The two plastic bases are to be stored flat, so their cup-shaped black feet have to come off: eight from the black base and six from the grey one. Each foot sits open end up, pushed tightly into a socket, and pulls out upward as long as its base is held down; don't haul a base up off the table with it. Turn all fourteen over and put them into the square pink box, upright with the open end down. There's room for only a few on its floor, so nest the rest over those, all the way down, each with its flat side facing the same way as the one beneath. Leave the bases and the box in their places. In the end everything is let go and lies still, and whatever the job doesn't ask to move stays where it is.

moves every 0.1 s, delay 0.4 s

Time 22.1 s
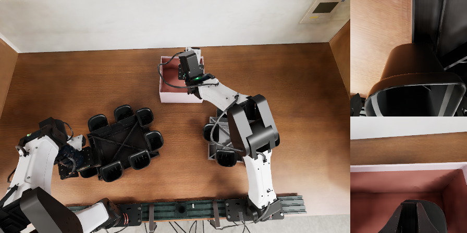C568 R515686380506563577600497495012 L419684273511598485593495538087

R500502503
R500502503
R501502503
R501501503
R501501502
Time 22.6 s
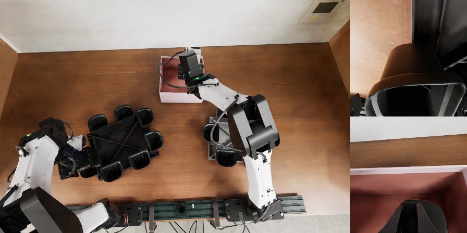C568 R515686381506562578600497495012 L419684273511598485593495538087

R500501502
hold
hold
hold
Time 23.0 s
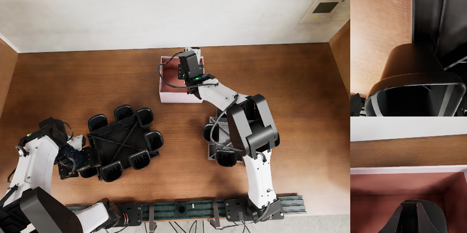C568 R515686381506562578600497495012 L419684273511598485593495538087

hold
R501501500499500499529
R500501500499500499529
R500500499500500500520
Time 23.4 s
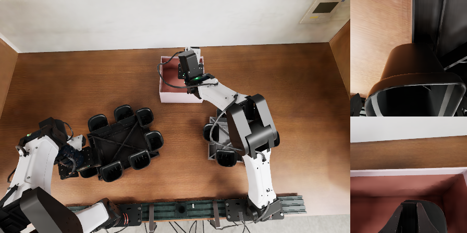C568 R515686382507562579600496495012 L419684273511598485593495538087

R499494500
R499492500
R499493500
R499457502504500503500
R499422504507500504500
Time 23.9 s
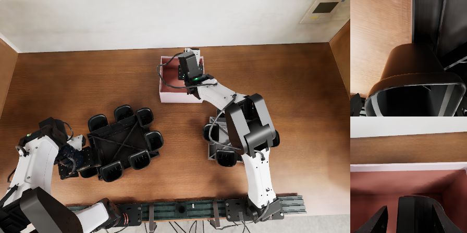C568 R515688381508562578600495494040 L419684273511598485593495538087

R487408496508497506500
R473400489510495508500
R460432467505491508500
R447469448500487507500
R445492436496485507500
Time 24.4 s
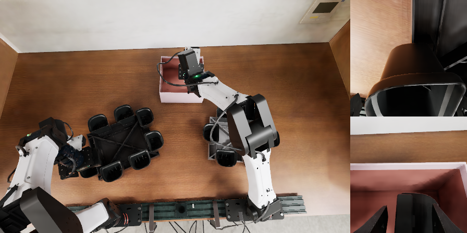C568 R516683380508564576600493495040 L419684273511598485593495538087

R448501433494485507500
R453496433495486508500
R455488433496486509500
R455487431496485510500
